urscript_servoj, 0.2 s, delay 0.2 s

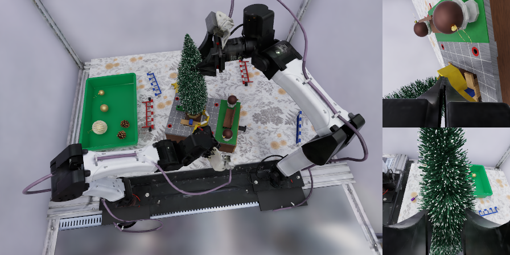R joints 28 86 98 -26 -60 -20, 273 4 419, 2 99 -13, 99 0 14, 33. L joints -78 78 48 -6 -23 75, 179 -44 178, 55 -66 -52, -32 41 -86, 0. Camera -167 44 881, 46 -3 -89, -11 -99 -2
servoj([0.4841, 1.5067, 1.7177, -0.4617, -1.0453, -0.3562]) # right
rq_move(156) # right
servoj([-1.3628, 1.3561, 0.8434, -0.0990, -0.4043, 1.3140]) # left
rq_move(255) # left

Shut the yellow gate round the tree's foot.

rq_move(255) # right
servoj([-1.2995, 1.3773, 0.7136, 0.1027, -0.3725, 1.3474]) # left
